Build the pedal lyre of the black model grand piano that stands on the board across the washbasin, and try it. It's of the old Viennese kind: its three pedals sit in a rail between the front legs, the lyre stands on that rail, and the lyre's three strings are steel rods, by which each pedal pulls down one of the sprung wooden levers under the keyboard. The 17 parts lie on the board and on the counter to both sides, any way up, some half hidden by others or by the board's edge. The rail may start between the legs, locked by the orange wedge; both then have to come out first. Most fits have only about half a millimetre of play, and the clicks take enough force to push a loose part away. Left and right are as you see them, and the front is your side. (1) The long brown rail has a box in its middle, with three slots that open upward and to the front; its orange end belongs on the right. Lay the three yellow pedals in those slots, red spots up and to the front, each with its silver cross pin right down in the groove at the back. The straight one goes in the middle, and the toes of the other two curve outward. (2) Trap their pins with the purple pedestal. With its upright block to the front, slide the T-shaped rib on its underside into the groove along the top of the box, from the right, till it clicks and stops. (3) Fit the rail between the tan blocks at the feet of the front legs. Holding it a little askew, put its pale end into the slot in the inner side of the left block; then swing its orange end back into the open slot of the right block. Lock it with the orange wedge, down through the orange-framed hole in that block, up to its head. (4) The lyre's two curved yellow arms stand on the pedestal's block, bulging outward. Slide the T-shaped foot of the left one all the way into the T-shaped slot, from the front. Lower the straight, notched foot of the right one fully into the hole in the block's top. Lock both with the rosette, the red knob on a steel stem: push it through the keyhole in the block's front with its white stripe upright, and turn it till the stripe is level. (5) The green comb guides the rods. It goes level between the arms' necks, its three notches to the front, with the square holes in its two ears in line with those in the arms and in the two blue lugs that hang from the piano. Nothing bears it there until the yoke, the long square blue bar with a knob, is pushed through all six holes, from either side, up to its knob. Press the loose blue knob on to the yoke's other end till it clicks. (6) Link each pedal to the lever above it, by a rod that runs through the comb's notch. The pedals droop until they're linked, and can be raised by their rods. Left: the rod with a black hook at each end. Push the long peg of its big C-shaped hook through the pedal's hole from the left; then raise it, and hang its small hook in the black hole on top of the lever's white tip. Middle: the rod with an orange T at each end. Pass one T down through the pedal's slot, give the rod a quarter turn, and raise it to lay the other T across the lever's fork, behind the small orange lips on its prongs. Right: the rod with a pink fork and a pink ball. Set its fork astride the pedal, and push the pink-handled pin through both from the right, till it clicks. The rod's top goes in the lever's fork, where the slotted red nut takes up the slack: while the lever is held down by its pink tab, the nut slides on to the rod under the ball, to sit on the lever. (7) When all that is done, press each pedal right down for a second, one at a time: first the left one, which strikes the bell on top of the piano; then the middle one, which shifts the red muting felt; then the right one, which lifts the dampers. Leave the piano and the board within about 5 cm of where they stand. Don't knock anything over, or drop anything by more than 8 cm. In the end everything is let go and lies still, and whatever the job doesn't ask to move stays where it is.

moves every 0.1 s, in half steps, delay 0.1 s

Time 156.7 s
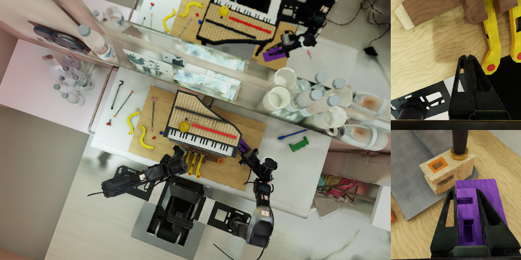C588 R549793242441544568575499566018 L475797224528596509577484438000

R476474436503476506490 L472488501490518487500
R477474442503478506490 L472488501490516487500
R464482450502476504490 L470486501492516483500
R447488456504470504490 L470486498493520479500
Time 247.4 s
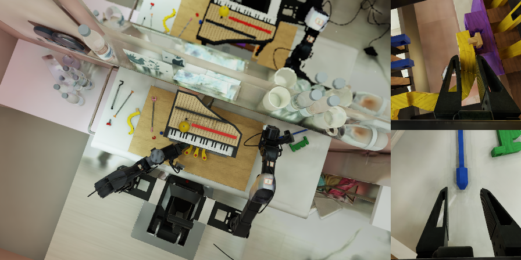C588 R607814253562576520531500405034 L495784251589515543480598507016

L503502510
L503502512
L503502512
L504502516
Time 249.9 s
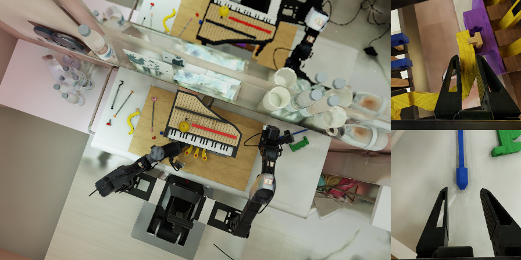C588 R607814253562576520531500405034 L496784253590515540480598508016

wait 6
L500498500502498500490
L502496500
L502498504504496500490
L503498508506496499490
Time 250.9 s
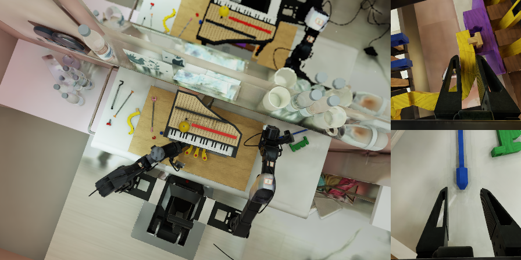C588 R607814253562576520531500405034 L496784253590515541479597508016

L503500512506494499490
L504500516504494498490
L500500500500500500490
L500500500500500500490
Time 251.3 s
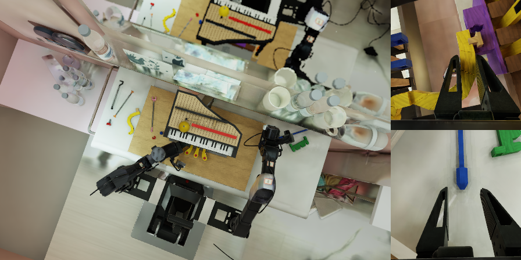C588 R607814253562576520531500405034 L496784254589514543480597510016

hold
hold
hold
hold
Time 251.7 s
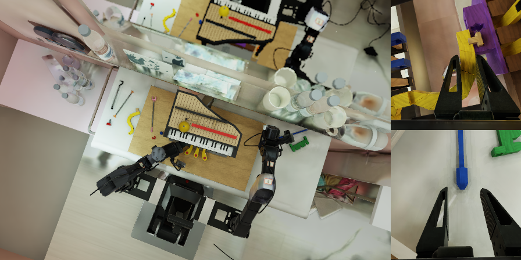C588 R607814253562576520531500405034 L496784254589515544479597510016

L498498500
L498498502
L496498504502502500490
L499498506
L501498508502502500490
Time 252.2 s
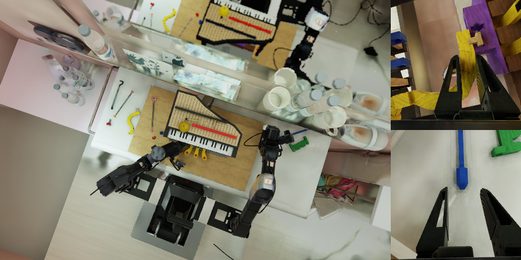C588 R607814253562576520531500405034 L496784254589514542479597510016

L501500508
L501502508498500500490
L501502508
L499502508498496500490
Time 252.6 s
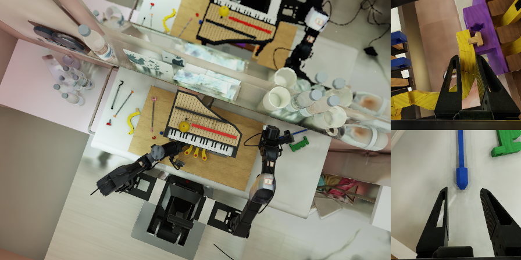C588 R607814253562576520531500405034 L496784254590514541480597511016

L497502506
L497500506502494500490
L499500506
L499502506500498500490
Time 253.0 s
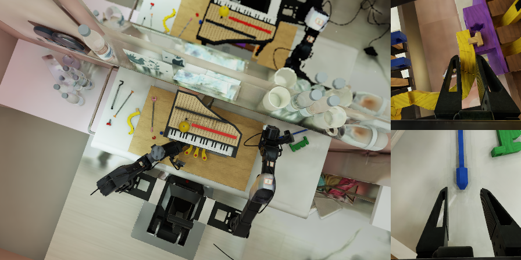C588 R607814253562576520531500405034 L496784254590514542480597511016

L499500506
L499502506
L499502506
L499500508
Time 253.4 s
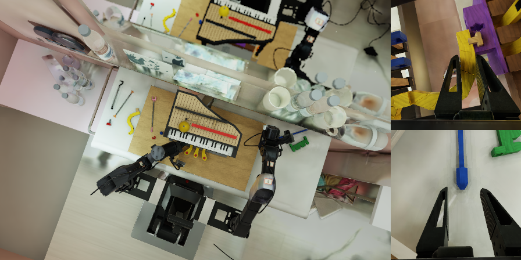C588 R607814253562576520531500405034 L496784254590514542480597511016

L500500500
hold
hold
hold
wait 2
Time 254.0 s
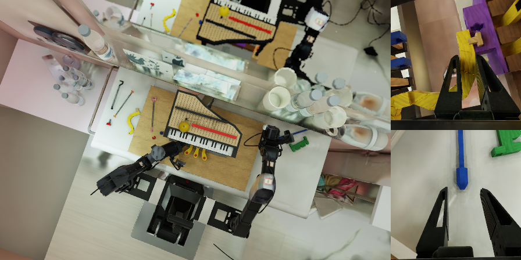C588 R607814253562576520531500405034 L496784254590514542480597511016

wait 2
L498498502500502500490
L498496502
L500496502500504500490
L500496504
L498496504
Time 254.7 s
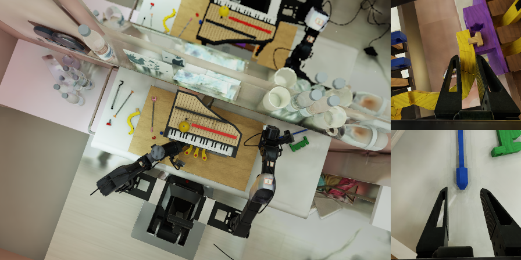C588 R607814253562576520531500405034 L496784254590514541480597511016

L498498504498500500490
L496496504
L496496504500498500490
L496496504502498500490
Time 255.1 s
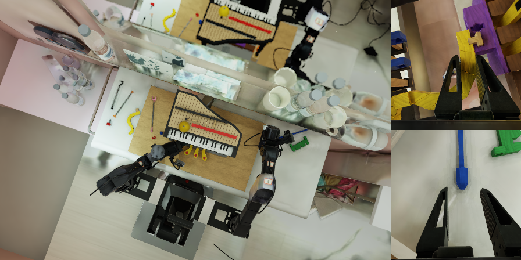C588 R607814253562576520531500405034 L496784255590515541479597510016

L498496504
L499496506502500498490
L500496504
L498496504
L499494506
L499494506
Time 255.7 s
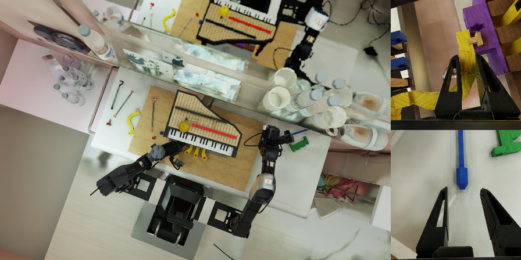C588 R607814253562576520531500405034 L496784254590515541479597510016

L499494506
L499494506
L499494508
L500500500500500500490
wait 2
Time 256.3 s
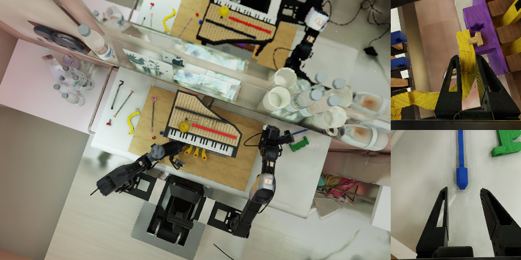C588 R607814253562576520531500405034 L496784255590515540480597510016

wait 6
L500498500
L498498500498496500490
hold
hold
L498498502500496500490
hold
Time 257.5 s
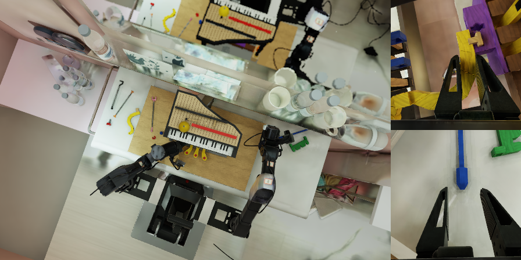C588 R607814253562576520531500405034 L496784254590515541479597510016

L500498502502500500490
L502498502
L502498502500502500490
L500498502
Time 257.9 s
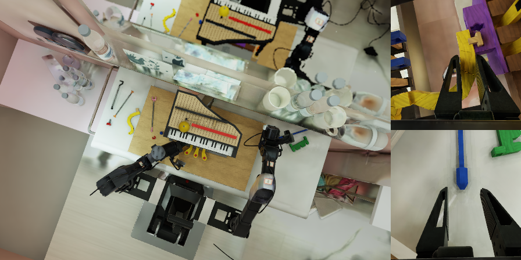C588 R607814253562576520531500405034 L496784254590515542479597510016

L500498502498500500490
hold
L500496502502500500490
L500496502
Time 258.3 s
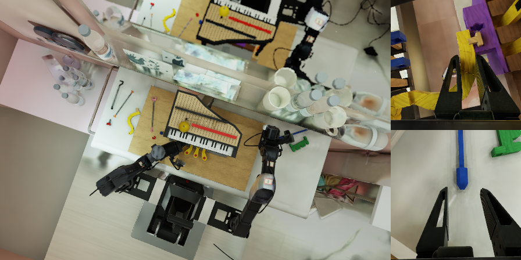C588 R607814253562576520531500405034 L496784254590516542479597510016

hold
hold
L500496502
L500500500
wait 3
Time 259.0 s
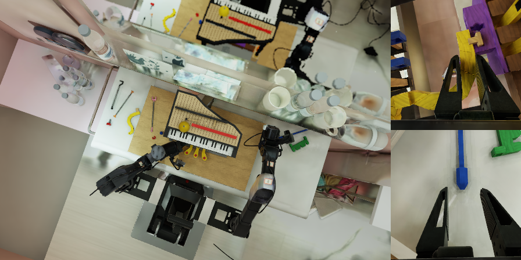C588 R607814253562576520531500405034 L496784254590515542479597510016

hold
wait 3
L500500498500500500514
L500500498498500500511
L500502496498500502507
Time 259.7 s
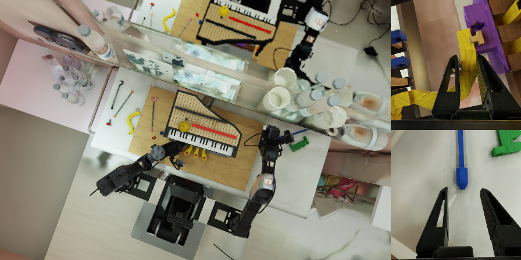C588 R607814253562576520531500405034 L496783255589514543479597510022

L501508490
L494508485496506502500
L490506481496506502500
L481504478498506502500
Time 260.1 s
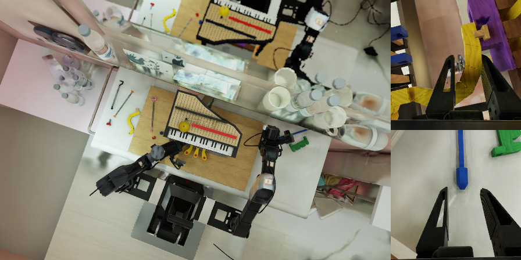C588 R607814253562576520531500405034 L495783255589514543480597510026

L477504478
L477506478496504504500
L482506482
L484506482
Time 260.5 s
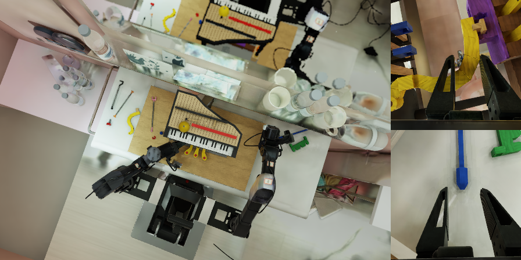C588 R607814253562576520531500405034 L491782253589514543479597510026

L486508482
L486508482
L486510484496504502500
L490510485
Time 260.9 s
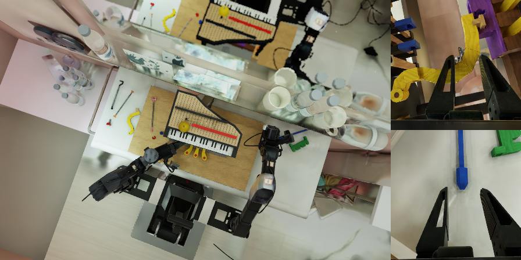C588 R607814253562576520531500405034 L489782252589514543479597510026

L496510486496504502500
L501508488498506502500
L501508488498506502500
L499510490496504502500
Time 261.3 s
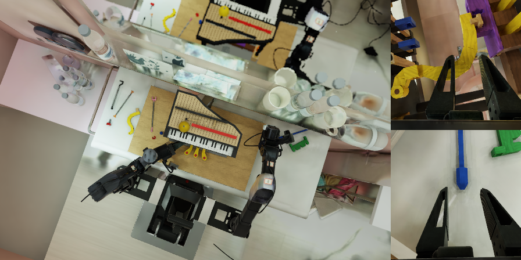C588 R607814253562576520531500405034 L488782252589514543479597511026

L501510490496504504500
L501510490496504504500
L501508488
L501508488
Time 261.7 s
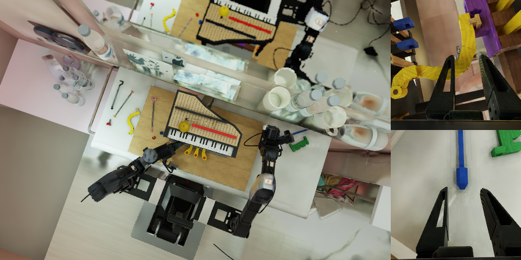C588 R607814253562576520531500405034 L488782252589515543479597510026

L501508488
L501508488
L501508488
L510510485492500501474
L520514480488496501474
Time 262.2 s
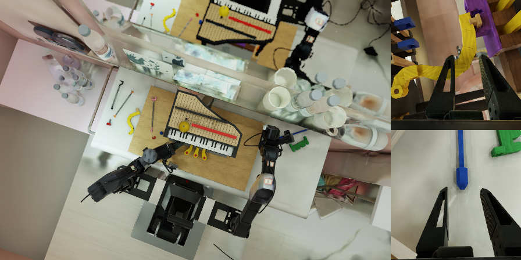C588 R607814253562576520531500405034 L487782252588515545479597509011

L530518464482490502489
L535522458476484503500
L535524452476484501500
L531522456480484500500
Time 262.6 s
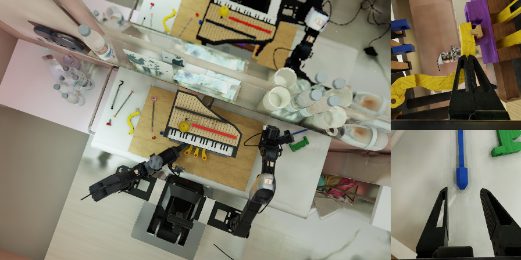C588 R607814253562576520531500405034 L492783248580519557481598493000

L524520465486492502500
L522520477490494499500
L519522488490490497500
L521522488490492497500
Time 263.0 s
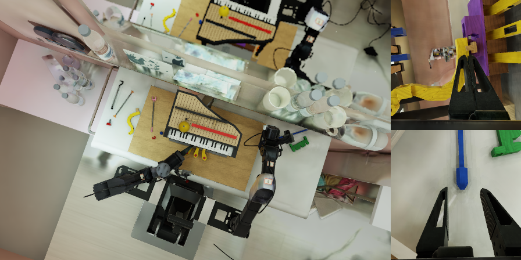C588 R607814253562576520531500405034 L495785246575521563485598485000

L519518488492494497500
L515514488494498499500
L515516488494500501500
L515518490492496499500
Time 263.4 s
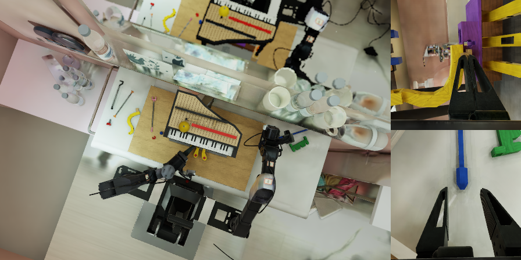C588 R607814253562576520531500405034 L497787246570521568490597480000

L513518488494498499500
L511516487
L505512487
L503512488496504504500
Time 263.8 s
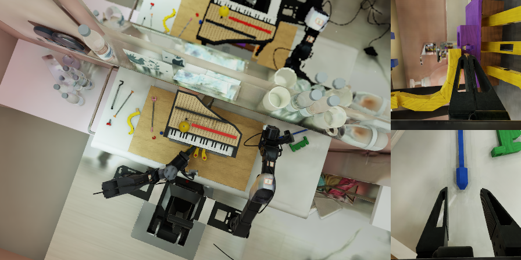C588 R607814253562576520531500405034 L498788246569521570493597478000

L505510487496504502500
L505510487496504502500
L505510487498506504500
L505510487498506504500
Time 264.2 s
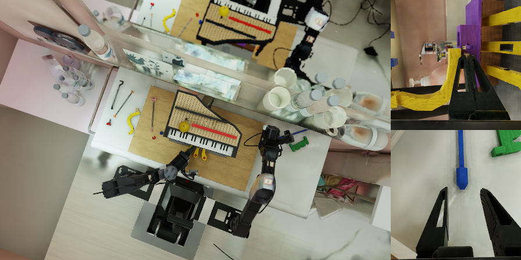C588 R607814253562576520531500405034 L498788246568521570493597478000

L503512490496504504500
L503512488496506504500
L503510488498506504500
L503510490498504502500
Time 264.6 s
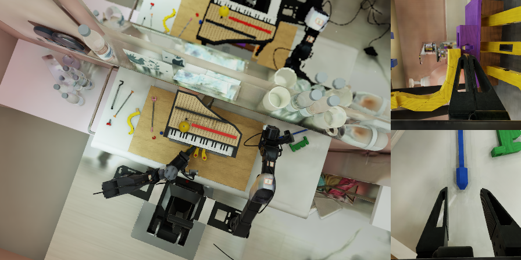C588 R607814253562576520531500405034 L499788246568521570493597477000

L503510490
L503510488498506504500
L503512488498506504500
L503512490496504504500
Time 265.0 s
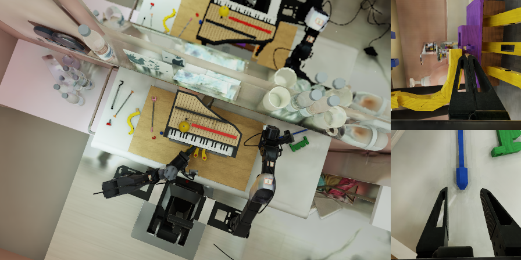C588 R607814253562576520531500405034 L499788246568521570493597478000

L503512490496504504500
L503512488498506504500
L503510488498506502500
L503510488496506502500
L503512490496504504500
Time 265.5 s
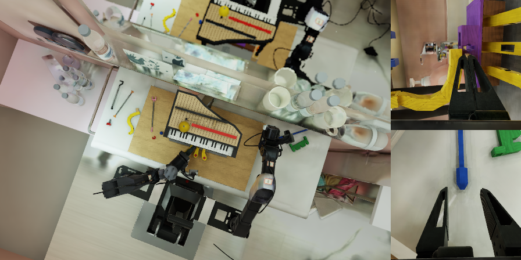C588 R607814253562576520531500405034 L499787246568521570493597478000

L503510490498504504500
L503512490498504504500
L503510488498506504500
L503512488496506504500
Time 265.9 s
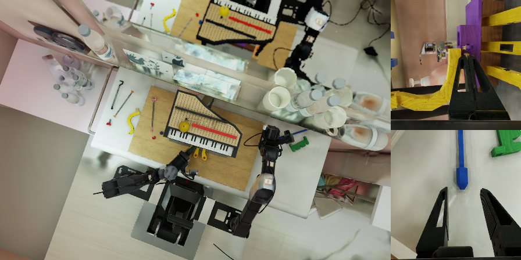C588 R607814253562576520531500405034 L498788246568521570493597478000

L503512488496504504500
L503514492496504504500
L503514494496506504500
L504516498497506506500
L504518500497504508500
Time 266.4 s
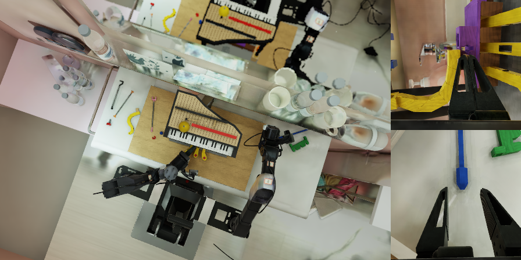C588 R607814253562576520531500405034 L499788246569522569492597477000

L504516502499504506500
L506514501498504504500
L506514501498504504500
L506512501498504504500
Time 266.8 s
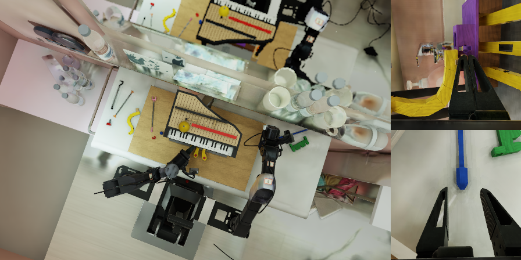C588 R607814253562576520531500405034 L499789248568523570491597477000

L504510504496504504500
L504508504496504504500
L502508502498504504500
L502510500
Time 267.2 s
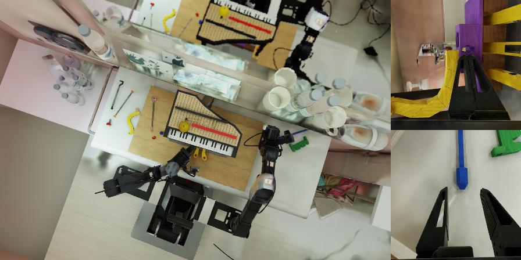C588 R607814253562576520531500405034 L500789250568523570491597477000

L502512498496504504500
L502514496496504504500
L501512494
L501512494
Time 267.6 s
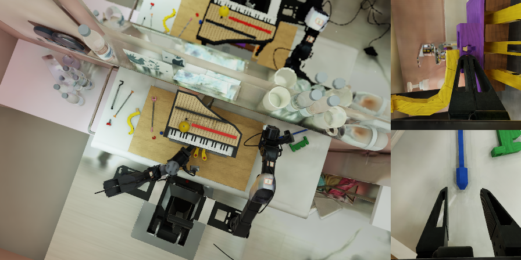C588 R607814253562576520531500405034 L500788250568523569491597477000

L501514494
L501514494
L501514494
L501514494
L498512484
L497506474498504502500
L487502471497504506534
L479498472495504511534
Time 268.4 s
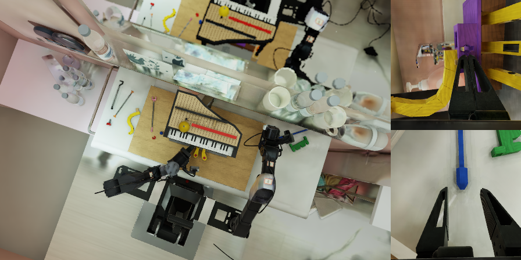C588 R607814253562576520531500405034 L499789249568524569489597477005

L460492485494502517523
L447492492491502523505
L440492501491500529500
L439496509494500531500
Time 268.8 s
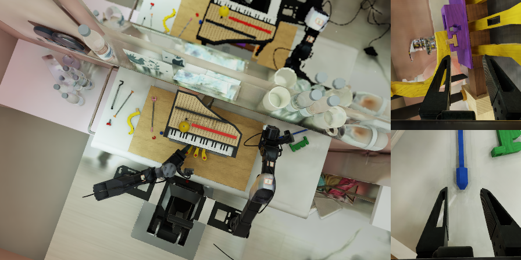C588 R607814253562576520531500405034 L491789247564537568475593472033

L445510514496502535500
L448520520496500537500
L446524522496500539500
L444524521494502539500
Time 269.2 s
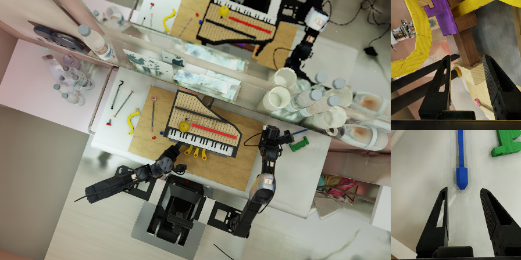C588 R607814253562576520531500405034 L478792252549555567450581470033

L437520515492502537500
L435518512490502537500
L430514506488502538500
L428512502488502538500
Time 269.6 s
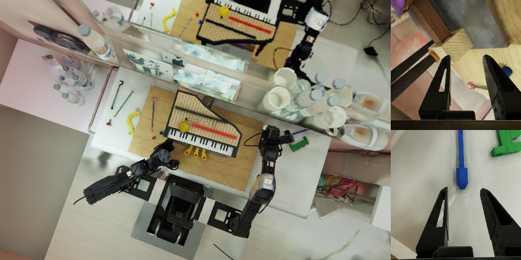C588 R607814253562576520531500405034 L467795256535568564432566467033

L425508497486504536500
L425506493484504534500
L453502491490502519500
L452500487488502520500
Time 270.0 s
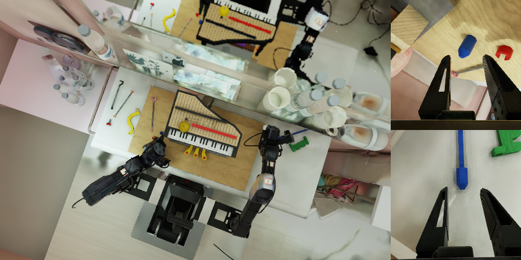C588 R607814253562576520531500405034 L454797256518580558418545464033

L435502481483504528500
L448500484486502520500
L450496484486502518500
L435496479481504524500
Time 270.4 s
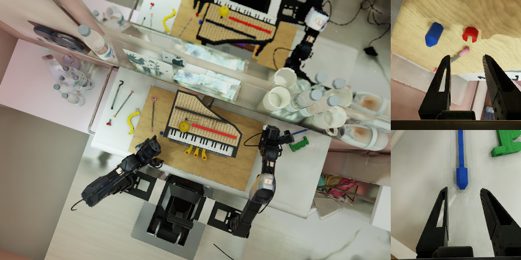C588 R607814253562576520531500405034 L442797254504587550411526462033

L446494482484502518500
L446492486482500516500
L434492488474500521500
L446494490480498516500
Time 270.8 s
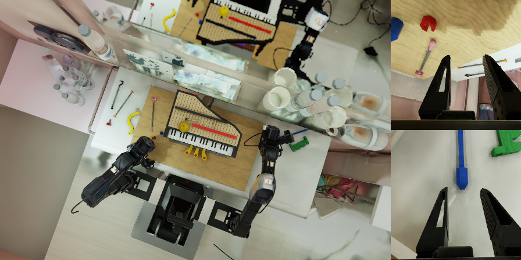C588 R607814253562576520531500405034 L432795252493591540409511461033

L448492486477496513500
L437488477472498515500
L448488482477498513500
L466506504476498505500
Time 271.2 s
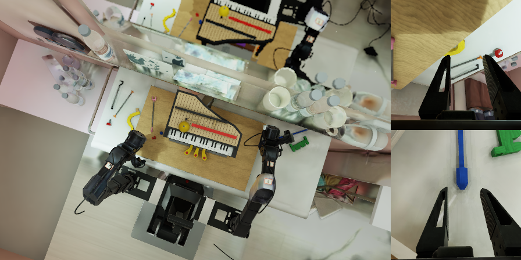C588 R607814253562576520531500405034 L419793250481595525409493459033

L475522523470500500500
L481536543473498495500
L490542552481498492500
L496544555485500490500
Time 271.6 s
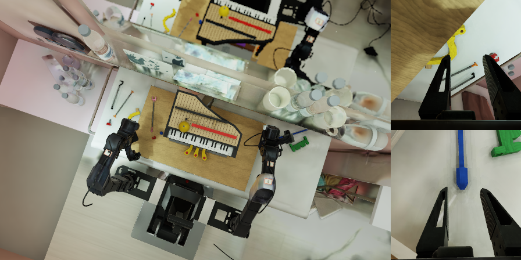C588 R607814253562576520531500405034 L415797257483598511409489461033

L500532536489500491500
L494532533491498493500
L490532533493500491500
L488534534493500491500
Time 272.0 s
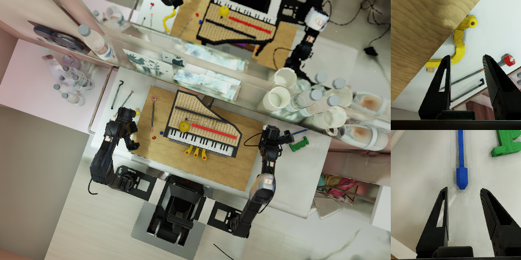C588 R607814253562576520531500405034 L413805267490599505408492462033

L493530525491500491500
L496522519493500493500
L499514510
L499512506
